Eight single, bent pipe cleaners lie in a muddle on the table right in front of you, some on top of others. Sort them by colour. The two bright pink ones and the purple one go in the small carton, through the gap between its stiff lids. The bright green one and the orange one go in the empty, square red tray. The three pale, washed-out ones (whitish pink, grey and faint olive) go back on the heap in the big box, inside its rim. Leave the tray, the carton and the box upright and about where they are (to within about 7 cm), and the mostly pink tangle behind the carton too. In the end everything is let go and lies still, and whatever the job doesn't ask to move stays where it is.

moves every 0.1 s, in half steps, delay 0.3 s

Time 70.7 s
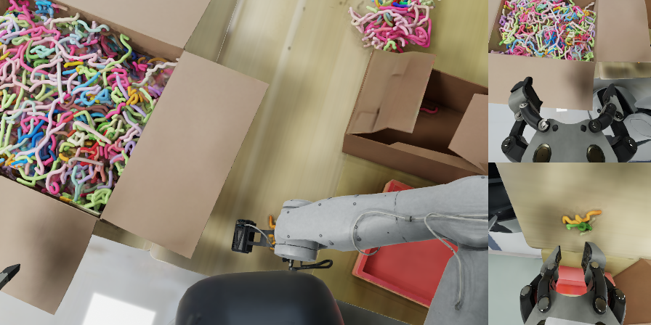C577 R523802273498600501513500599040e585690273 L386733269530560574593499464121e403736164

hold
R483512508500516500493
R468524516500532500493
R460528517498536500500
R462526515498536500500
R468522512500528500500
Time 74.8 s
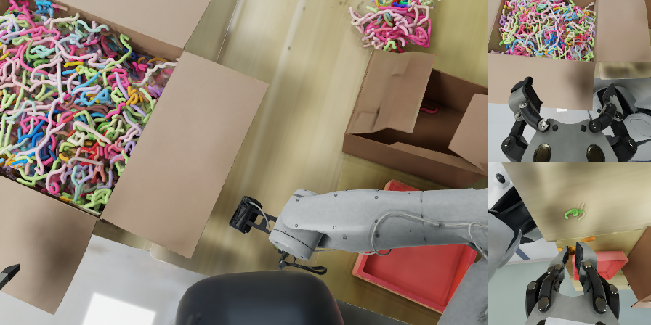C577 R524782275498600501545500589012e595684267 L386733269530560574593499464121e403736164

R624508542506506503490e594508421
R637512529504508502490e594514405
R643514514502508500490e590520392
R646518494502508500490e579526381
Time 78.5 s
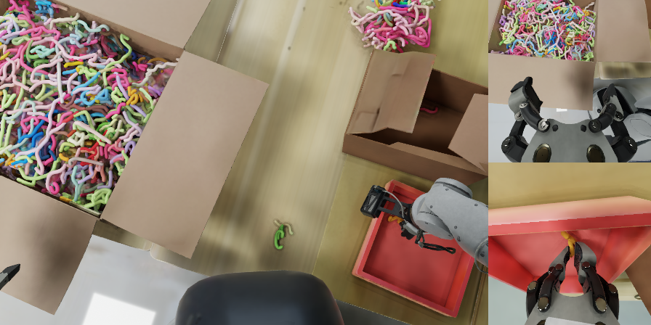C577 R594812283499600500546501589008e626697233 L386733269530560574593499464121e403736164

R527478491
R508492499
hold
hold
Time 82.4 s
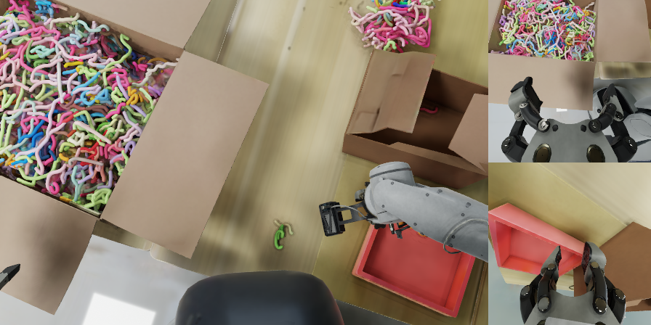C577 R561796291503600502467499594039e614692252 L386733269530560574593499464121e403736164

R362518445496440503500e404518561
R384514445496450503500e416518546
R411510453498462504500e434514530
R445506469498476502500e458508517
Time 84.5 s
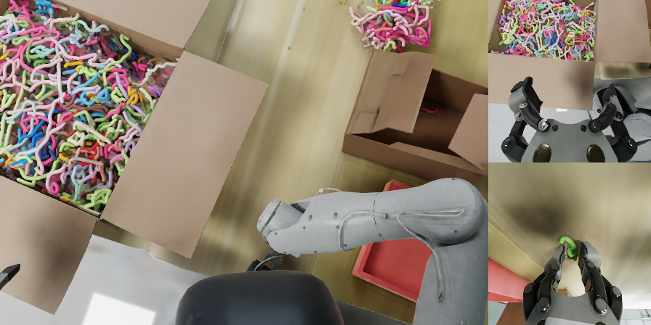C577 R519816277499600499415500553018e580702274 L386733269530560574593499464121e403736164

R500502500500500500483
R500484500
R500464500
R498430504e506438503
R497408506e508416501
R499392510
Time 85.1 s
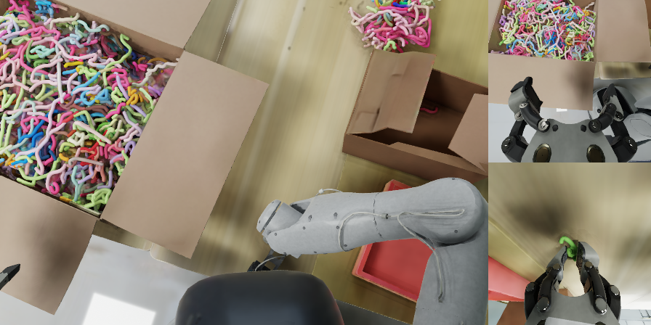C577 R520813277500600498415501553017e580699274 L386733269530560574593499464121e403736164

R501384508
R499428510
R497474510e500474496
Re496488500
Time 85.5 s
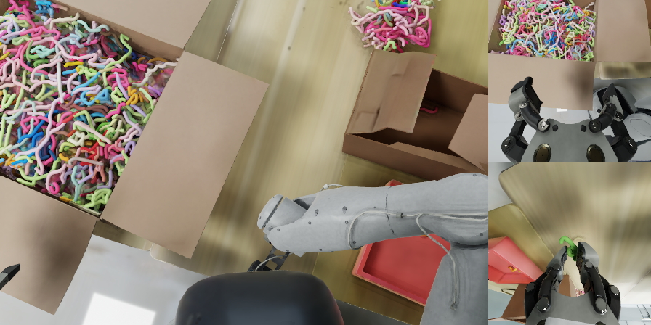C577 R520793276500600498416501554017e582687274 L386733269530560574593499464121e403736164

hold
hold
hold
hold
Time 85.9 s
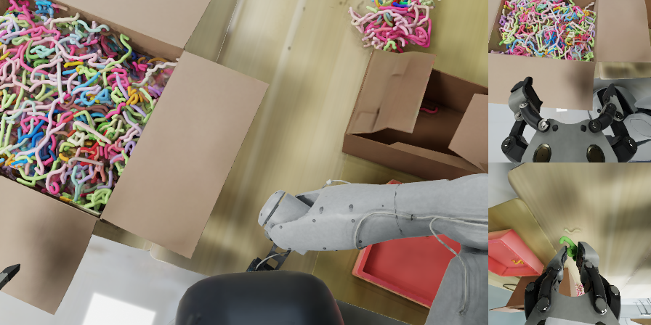C577 R519790277499600499416500554017e583682273 L386733269530560574593499464121e403736164

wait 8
R507500505e506500497
R526500515502506500490e523500491
R554502533504514499490e545500481
R581502544504522499490e564500472
R603502547504526499490e580500459
R623504546504532499490e591502447
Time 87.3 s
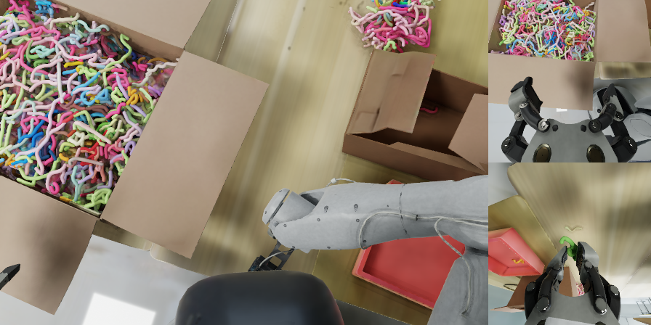C577 R524790280499600500418499557017e588681271 L386733269530560574593499464121e403736164

R637506535502536498490e597506431
R647508520502538498490e599512420
R647512504502538500490e596518407
R641518485500538502490e589524396
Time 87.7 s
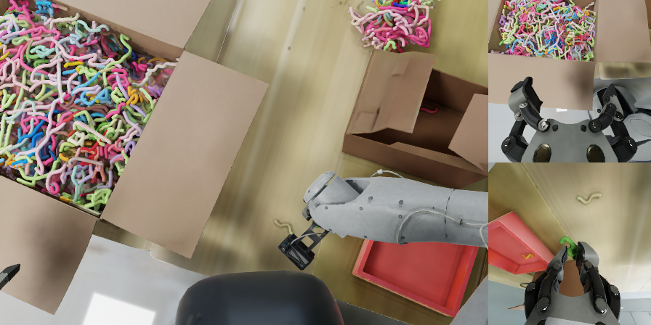C577 R547791288501600503431499572016e604682260 L386733269530560574593499464121e403736164

R629522470500538504490e578528391
R612526455497538506490e564532389
R593528445497534508490e552536392
R576528443497530508490e539536398
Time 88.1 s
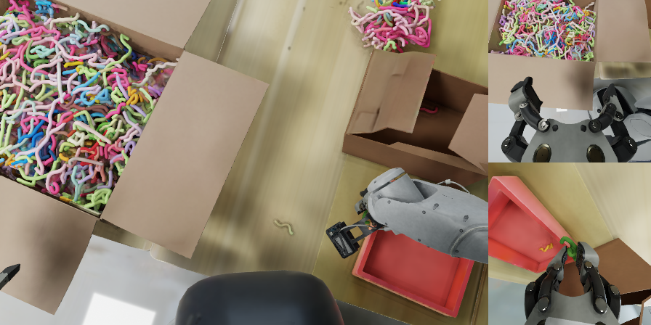C577 R575794287501600504451497587016e621686242 L386733269530560574593499464121e403736164

R555528444495528507490e525536410
R538526452497522508490e517532426
R527522461497516506490e509524443
R515512476498510504490e504514466
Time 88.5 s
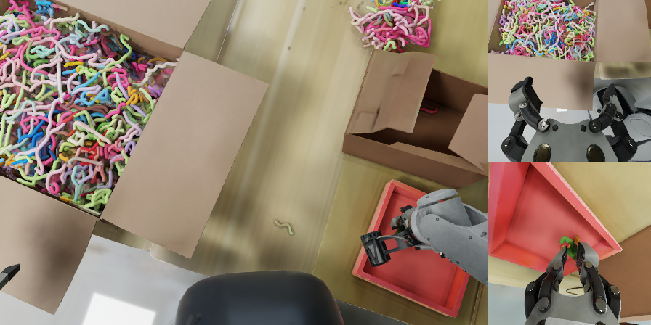C577 R590799276497600502471497596016e629692223 L386733269530560574593499464121e403736164

R507506491e502506486
R502502496
R502502496
R502502496
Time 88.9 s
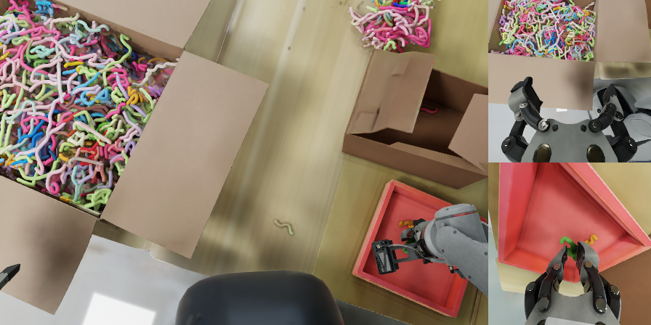C577 R594802271494600501478498597016e631696215 L386733269530560574593499464121e403736164

R502502496
R502502498
hold
hold
hold
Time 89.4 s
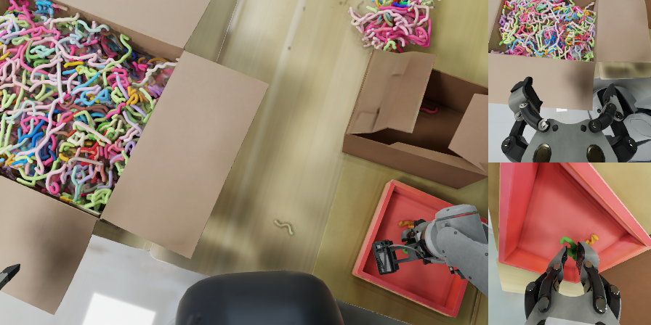C577 R594802271494600501478498598016e631696216 L386733269530560574593499464121e403736164

R502530500
R502560500
R503564492
R503536490496498498518
R501512494498498500518
R500502498500500500514
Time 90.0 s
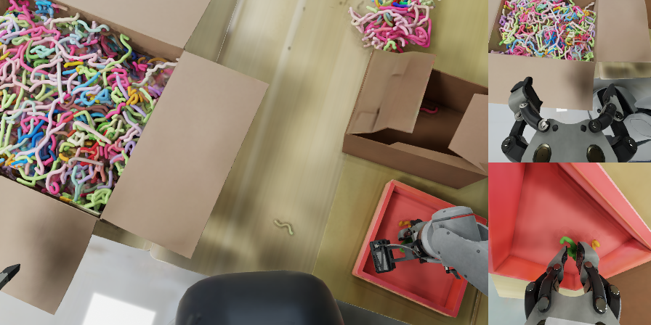C577 R594811272494600502479497598016e630695221 L386733269530560574593499464121e403736164

hold
hold
hold
hold
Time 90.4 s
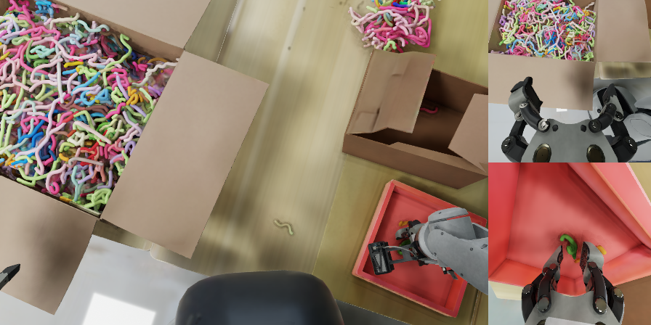C577 R594812271494600501478498597033e629694223 L386733269530560574593499464121e403736164

R498470498
R498440500
R474414513503516506507
R451402520505532511507
R428412525506534513500
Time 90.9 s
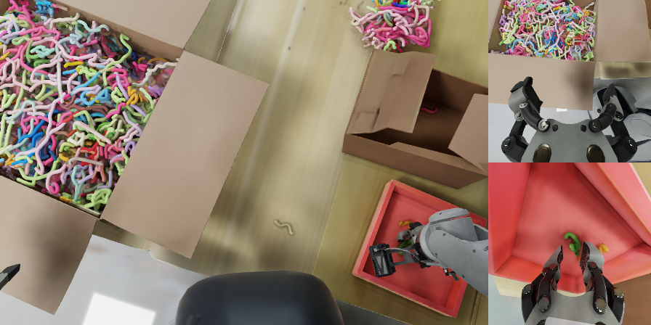C577 R594807269495600499477500597033e630695219 L386733269530560574593499464121e403736164

R414426528506534513500
R448458516503518506500
R487486508
R501498504
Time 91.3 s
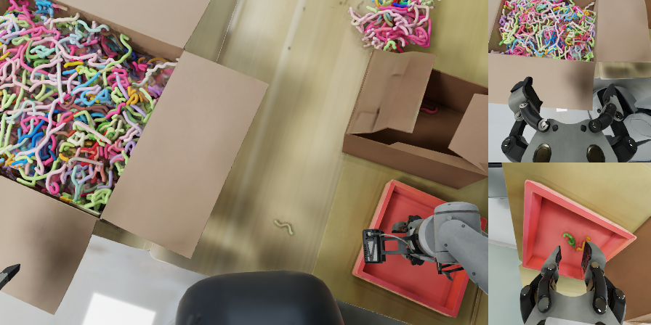C577 R581790272486599503504498600039e631696213 L386733269530560574593499464121e403736164

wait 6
R501500504e500498504
R498502514502504496500e498492518
R493506525505510495500e495488538
R480510532505510493500e489486557
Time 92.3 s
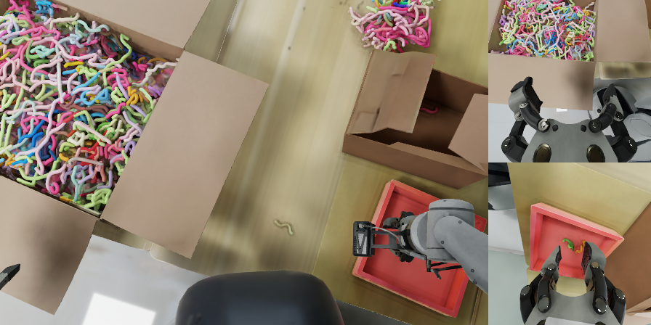C577 R579788273486599504505496600039e631695216 L386733269530560574593499464121e403736164

R463516538505512495500e483492574
R439524539504512497500e475502588
R415532536504514500500e464516594
R388536524503514506500e456532595
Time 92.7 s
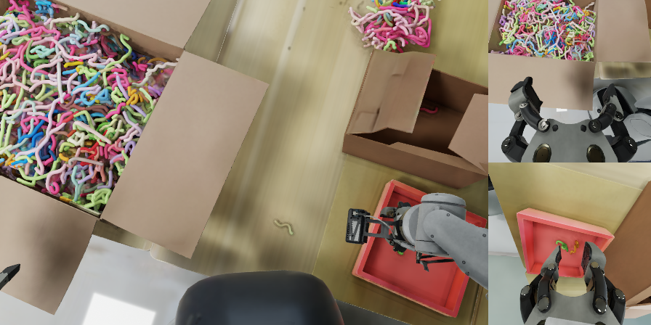C577 R575789281491599511515490598039e628694225 L386733269530560574593499464121e403736164

R370538510501514512500e449546588
R356540494496516516500e444560580
R353536480494518517500e441568567
R361530467492516519500e443570549
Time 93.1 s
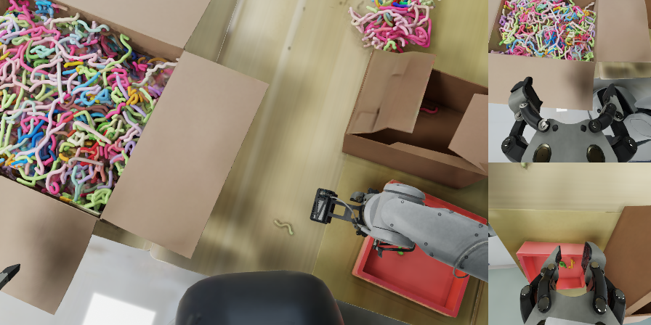C577 R555795289489598517528487595039e621699242 L386733269530560574593499464121e403736164

R382522463490516519500e451564534
R409516467490512515500e461552521
R444510477493506509500e474532511
R477506487e489514505
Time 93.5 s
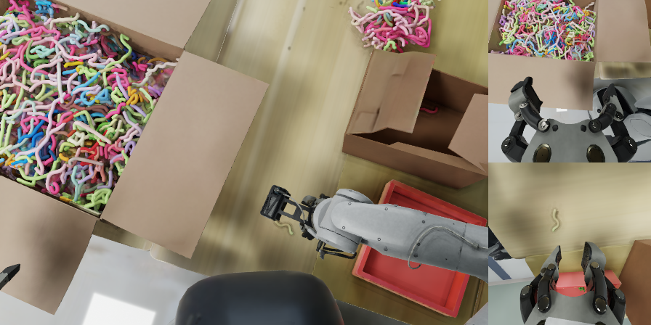C577 R528800285479597515543495590039e611710253 L386733269530560574593499464121e403736164

R495504495
R499502496
R499502496
R499502496
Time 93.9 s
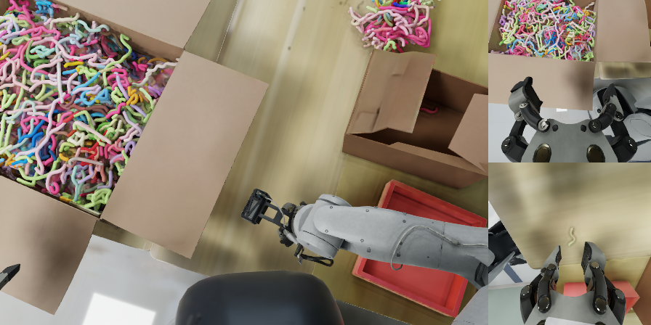C577 R521801283476596513546499589039e607715255 L386733269530560574593499464121e403736164

R499502496
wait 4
R492528503
R485558508
R490550503
R492540501
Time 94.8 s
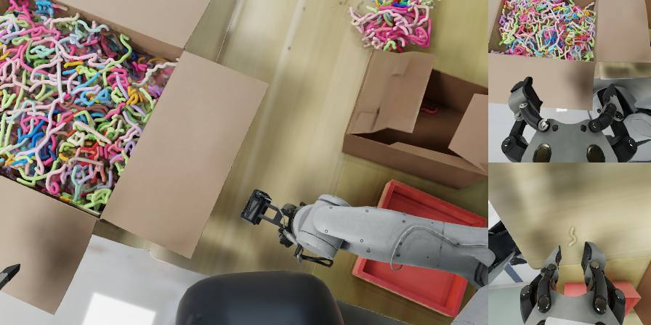C577 R520803283475596514546499589039e606716256 L386733269530560574593499464121e403736164

R491542505
R496538503
R496526501
R498512502500500498460
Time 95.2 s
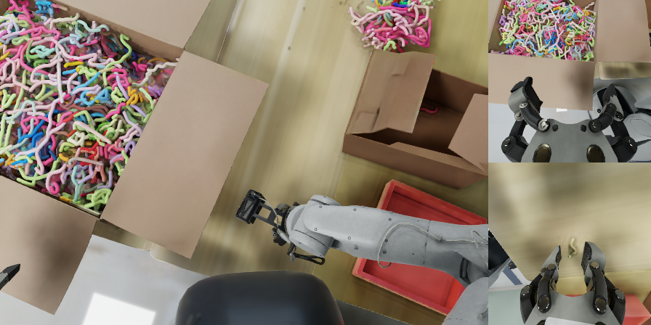C577 R518813284475596513546499589039e602720257 L386733269530560574593499464121e403736164

R500506500500500498460
R502502500500500500475
R504502500500500500493
R504502500500500498493
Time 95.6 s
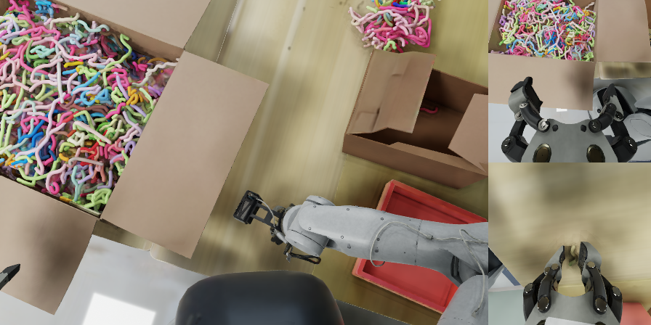C577 R517816284476596513546499589008e600722258 L386733269530560574593499464121e403736164

R504502500500500498493
R504484500
R504466500
R508432499
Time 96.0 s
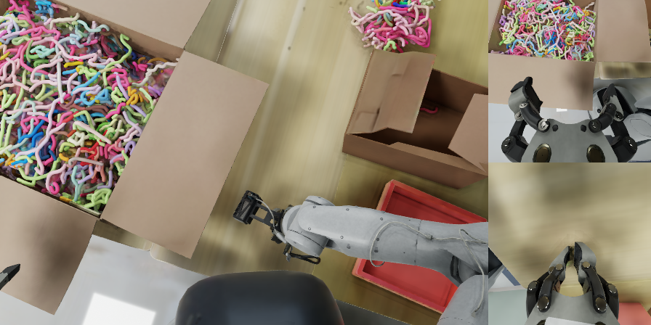C577 R517816284476596513546499589007e601721258 L386733269530560574593499464121e403736164

R517408496
R510392501
R503386506
R497382510
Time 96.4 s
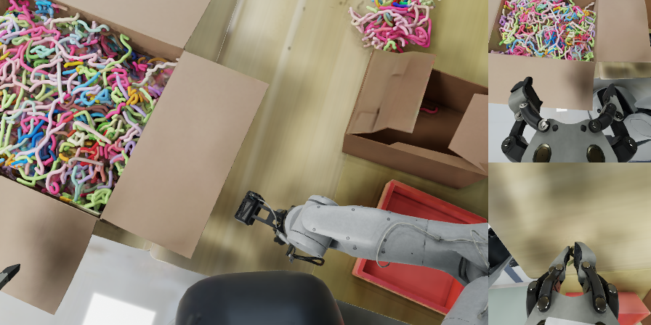C577 R519805282477597512546500589007e604717257 L386733269530560574593499464121e403736164

R499382510
R477386521
R458392533
R432408542
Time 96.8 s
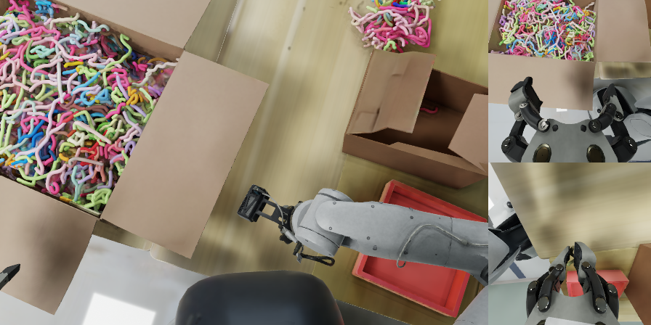C577 R520782282477597511546500589007e607708258 L386733269530560574593499464121e403736164

R419424548e430448558
R413430550e420440557
R417428552
R415430550
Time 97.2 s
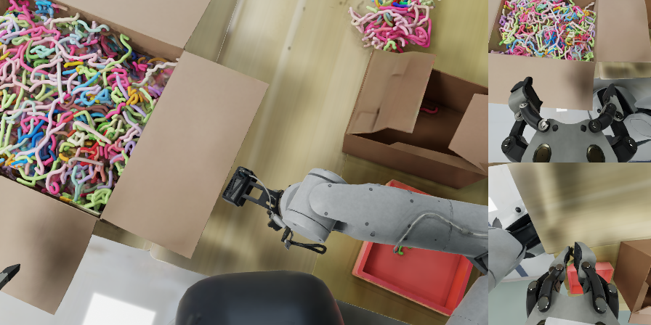C577 R509765289476596511546501589007e599700265 L386733269530560574593499464121e403736164

R413430548
R446456528e448454516
R479482507e483466504
R501496504
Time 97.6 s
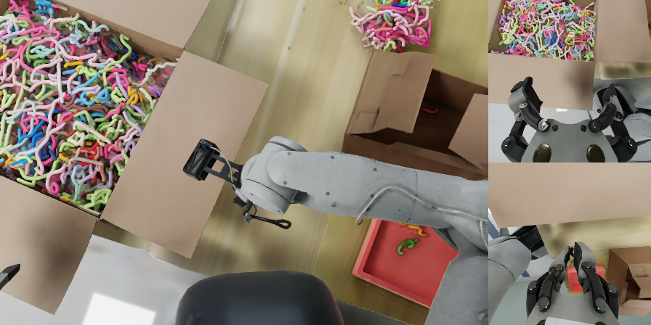C577 R493751299477597512546500589007e585692273 L386733269530560574593499464121e403736164

hold
hold
hold
hold
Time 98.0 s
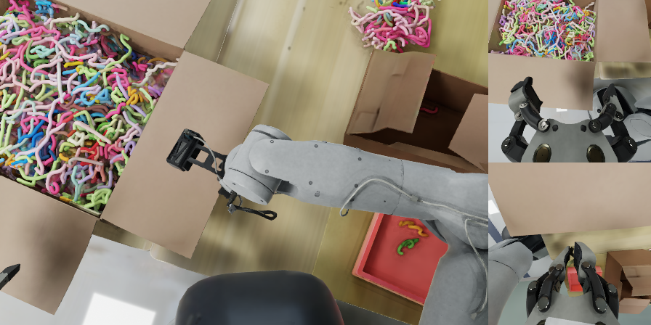C577 R490749300477596513546499589007e579688275 L386733269530560574593499464121e403736164

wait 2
R489502509504502502494e496504501
R459508535509502509494e477514507
R421516567516504518494e454528512
R386522589523506525494e430542515
R363524598529504528494e412554513
R349524596533504530494e399560506
R346522586534504532494e392564495
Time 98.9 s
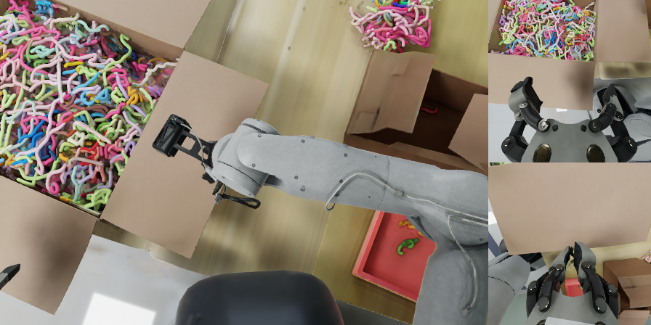C577 R476751314466590527549493587007e571693276 L386733269530560574593499464121e403736164

R350520568535502530494e391564484
R363518548531500526494e394560475
R380516527527498524494e403552468
R400512512522498519494e420542466
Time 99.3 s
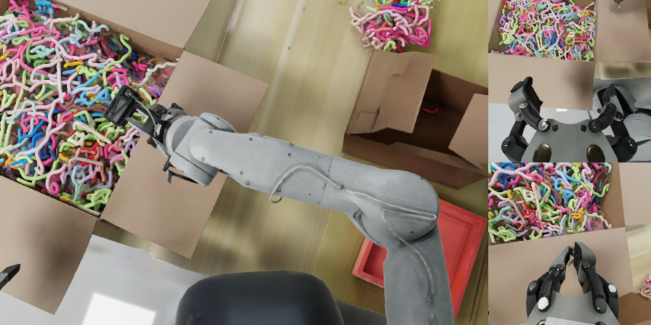C577 R445753335448569550554481582007e552703276 L386733269530560574593499464121e403736164

R427510501517498512494e437532470
R454506494509500507494e462518479
R483506494e485508492
R496504498
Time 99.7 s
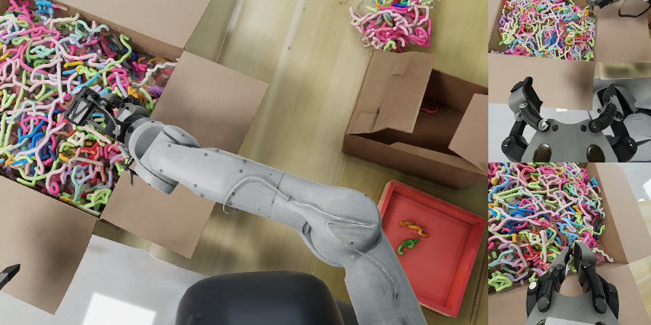C577 R424754340439550561556474578007e536712271 L386733269530560574593499464121e403736164

R502504500
hold
hold
hold
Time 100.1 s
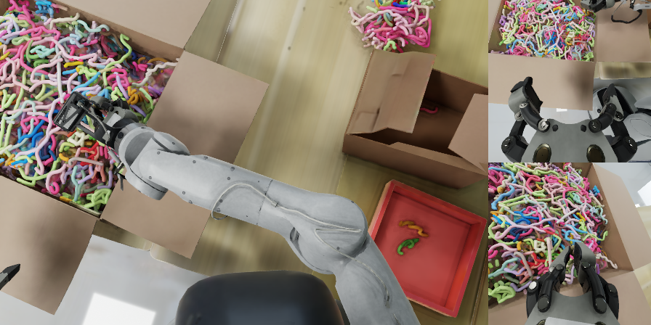C577 R422755340438549562557474578006e532714269 L386733269530560574593499464121e403736164

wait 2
R500530500
R500560500
R500560496
R499528496498500500518
R496506498500498500518
R498500500500498500514
hold
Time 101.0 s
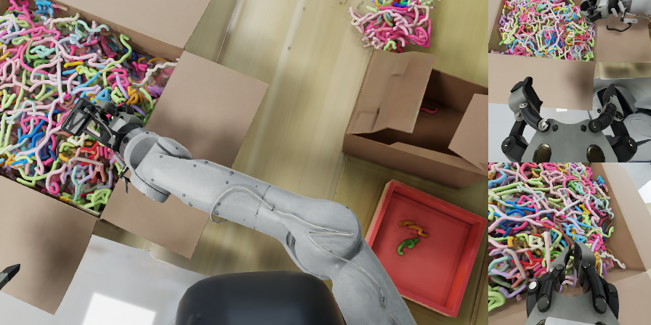C577 R423764340438549562557474578010e531717267 L386733269530560574593499464121e403736164

hold
hold
hold
R500470500
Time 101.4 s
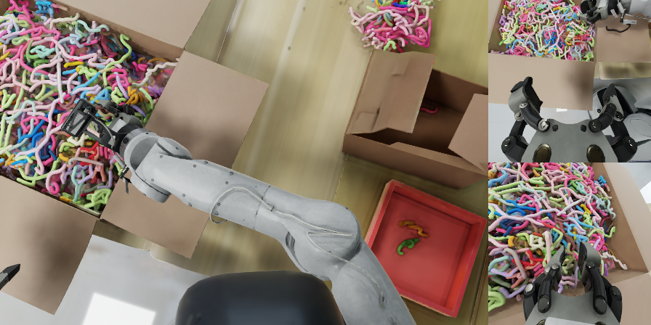C577 R422764340438549561556474578024e531717268 L386733269530560574593499464121e403736164

R500440500
R500402502502500502506
R500386504502500502506
R500378504
R500380504
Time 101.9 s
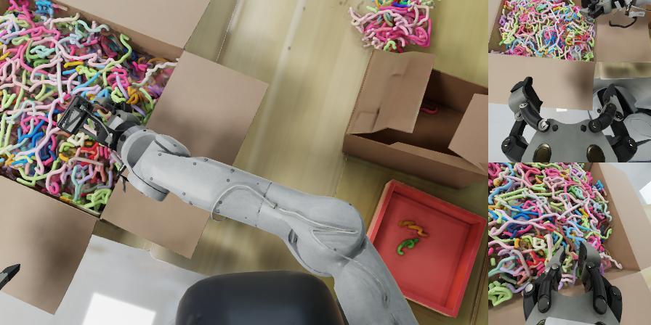C577 R422754339438550561556474578026e533712269 L386733269530560574593499464121e403736164

R500426504
R500470502
hold
hold
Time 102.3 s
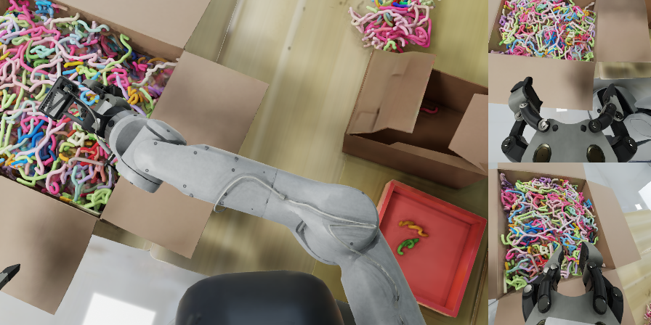C577 R422734340438548561557474578029e534705272 L386733269530560574593499464121e403736164

hold
hold
hold
hold
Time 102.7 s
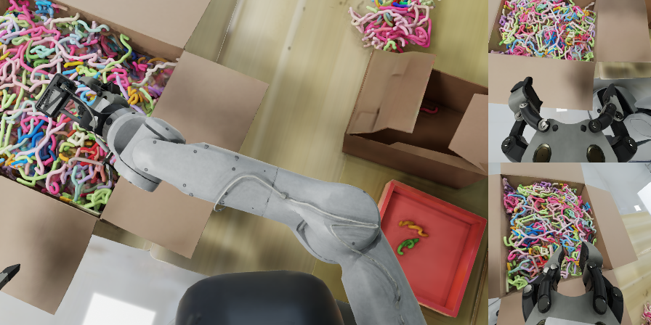C577 R422734339438549561556474578029e535703272 L386733269530560574593499464121e403736164

hold
hold
hold
hold
